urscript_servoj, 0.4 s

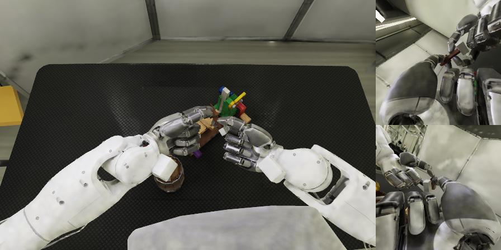R joints 40 -53 36 114 27 -21 -18, 440 -14 249, 39 83 41, -11 -40 91, 10, tips -36 -88 194, -34 -102 193, -18 -77 99, 1 -78 93, 19 -85 82. L joints 41 -47 35 107 -3 -11 -15, 456 2 257, 16 -93 34, 47 -23 -85, 14, tips -43 87 193, -43 109 194, -21 74 101, -1 77 95, 18 83 84. Camera 176 52 786, 42 0 -91, 1 -100 0
servoj([0.6913, -0.9195, 0.6253, 1.9907, 0.4672, -0.3739, -0.3210]) # right
rq_move(229) # right
set_thumb([-0.036, -0.088, 0.194]) # right
set_index([-0.034, -0.102, 0.193]) # right
set_middle([-0.018, -0.077, 0.099]) # right
set_ring([0.001, -0.078, 0.093]) # right
set_little([0.019, -0.085, 0.082]) # right
servoj([0.7096, -0.8137, 0.6044, 1.8762, -0.0446, -0.1855, -0.2627]) # left
rq_move(219) # left
set_thumb([-0.043, 0.087, 0.193]) # left
set_index([-0.043, 0.109, 0.194]) # left
set_middle([-0.021, 0.074, 0.101]) # left
set_ring([-0.001, 0.077, 0.095]) # left
set_little([0.018, 0.083, 0.084]) # left

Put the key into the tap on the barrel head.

servoj([0.6910, -0.9198, 0.6248, 1.9911, 0.4642, -0.3689, -0.3173]) # right
rq_move(255) # right
set_index([-0.034, -0.102, 0.194]) # right
servoj([0.7092, -0.8129, 0.6041, 1.8749, -0.0446, -0.1839, -0.2618]) # left
rq_move(200) # left
set_thumb([-0.044, 0.084, 0.194]) # left
